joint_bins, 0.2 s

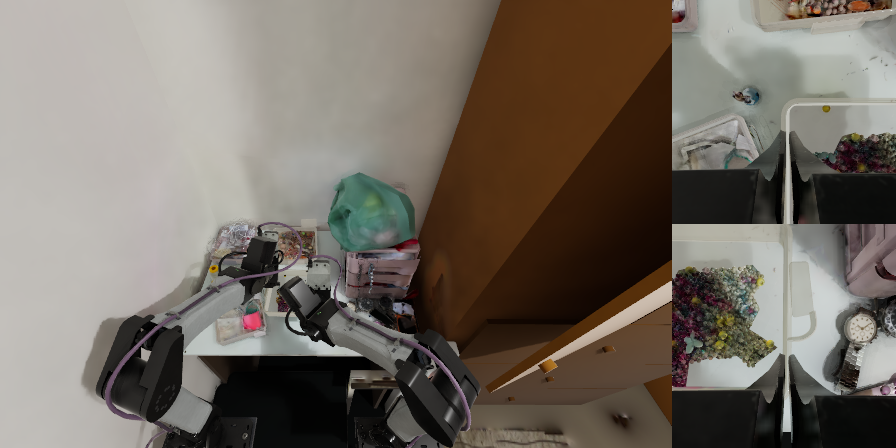R joints 48 85 53 -20 36 36, 300 -25 112, 77 -3 -63, -3 -100 1, 3. L joints -19 89 58 -15 -13 -12, 389 125 112, 71 -1 -70, -2 -100 -2, 3. Camera -99 -61 866, 69 -1 -73, 0 -100 2

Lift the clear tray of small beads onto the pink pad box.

132 129 128 129 128 127 0 131 120 121 127 126 126 0
